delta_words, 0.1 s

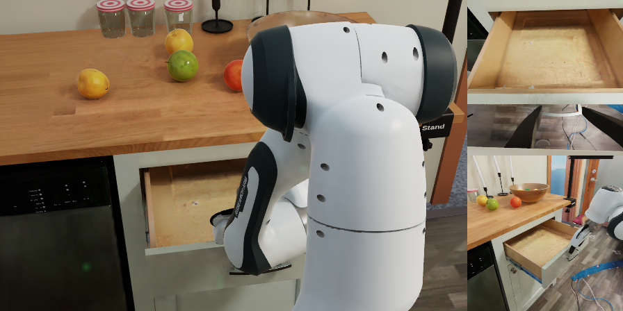R 57 851 889, -5 95 32, 99 0 17, 80. Camera 758, 0 57 82, 100 0 0

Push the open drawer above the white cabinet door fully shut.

R left 5 up 1 away 36 tipaway 3 cw 1 tipleft 1
